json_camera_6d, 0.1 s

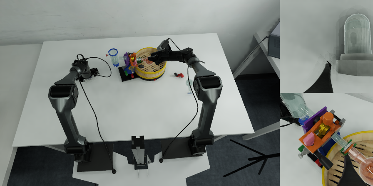R 69 -219 973, -82 -8 57, 47 -67 58, 34. L -338 -103 1069, -12 20 97, 89 -42 20, 67. Camera 924, -1 -46 -89
{"right": {"position": [0.069, -0.219, 0.973], "rotation": [-0.332, -0.738, -0.588, 0.469, -0.670, 0.576], "gripper": 0.034}, "left": {"position": [-0.338, -0.103, 1.069], "rotation": [-0.448, -0.885, 0.129, 0.886, -0.420, 0.195], "gripper": 0.067}}

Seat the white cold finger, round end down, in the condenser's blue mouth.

{"right": {"position": [0.069, -0.219, 0.973], "rotation": [-0.333, -0.737, -0.589, 0.469, -0.671, 0.575], "gripper": 0.035}, "left": {"position": [-0.338, -0.103, 1.068], "rotation": [-0.446, -0.886, 0.128, 0.887, -0.418, 0.197], "gripper": 0.038}}
